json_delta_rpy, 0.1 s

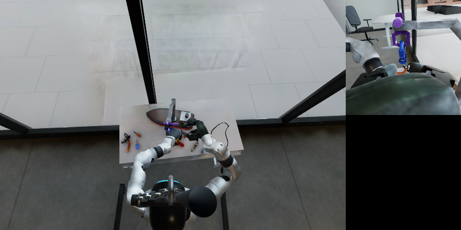R 312 -74 310, 10 98 -19, 99 -11 -7, 20, tips -29 72 131, -24 94 129, -57 44 58. L 333 -61 51, -25 -37 -89, 88 -47 -5, 26, tips 23 60 122, 23 89 125, 50 34 46. Camera 26 -8 1100, 42 -2 -91, -2 -100 1

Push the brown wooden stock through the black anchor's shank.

{"right": {"grip": 0.27}, "left": {"position": {"x": 1.9, "y": 14.5, "z": 1.8}, "rotation": {"roll": 1.8, "pitch": -0.9, "yaw": -0.7}, "grip": 0.35}}
